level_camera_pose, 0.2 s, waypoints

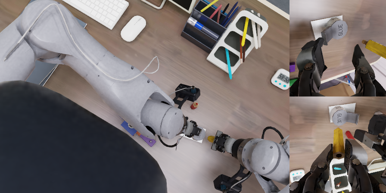R 221 810 7, -25 95 18, -90 -30 32, 19. L 150 859 48, 47 88 -5, 82 -46 -34, 45. Camera 967, 0 98 18, 100 0 0
R555703252475595518410470532019 L537715262547588495582454466045

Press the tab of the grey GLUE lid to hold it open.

R555703252475595518410470532000 L536711266554584496573451452046
